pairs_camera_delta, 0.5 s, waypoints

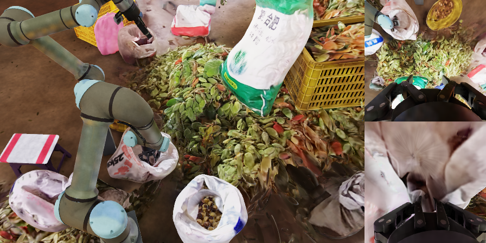R -176 250 1395, 14 86 50, 90 -32 29, 34. L -174 -451 1190, 45 42 79, -36 -72 60, 88. Camera 1368, 1 -65 -76

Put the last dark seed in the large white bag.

R: position x=+4 y=+20 z=+12 rotation rx=+0.0 ry=+0.0 rz=-0.1 grip=-1
